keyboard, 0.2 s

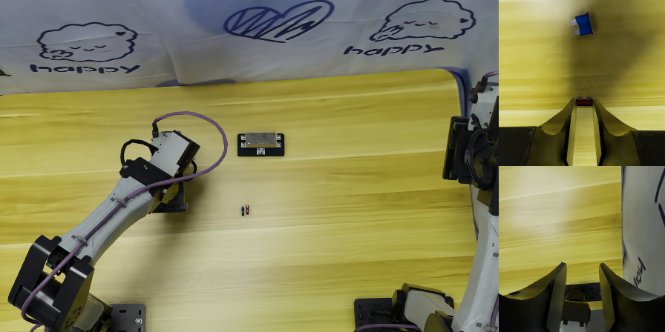R 355 1048 274, 4 87 49, 100 0 -8, 35. L -161 1295 247, 0 98 19, 100 -1 2, 18. Camera 1338, 0 97 25, 100 0 0

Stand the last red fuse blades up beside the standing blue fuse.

L> d8 r2 s3 i5 e7 l1 x18
